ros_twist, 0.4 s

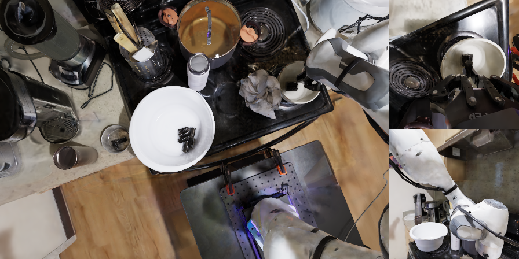R 429 -269 105, 5 16 -99, -93 37 1, 15. Camera 351 167 916, 6 -3 -100, -37 -93 0

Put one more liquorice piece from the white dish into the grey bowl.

twist: {linear: {x: 0.002, y: 0.007, z: -0.047}, angular: {x: 0.00, y: 0.00, z: 0.00}}
gripper: {position: 0.000}
